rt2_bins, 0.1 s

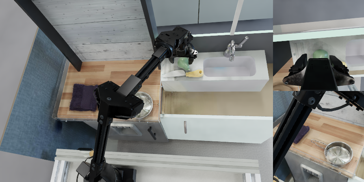R 395 -224 42, 7 1 -100, -9 -100 -2, 52. Camera -4 -249 703, 39 23 -89, 9 -97 -22

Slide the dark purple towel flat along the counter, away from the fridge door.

0 121 132 133 128 129 128 15
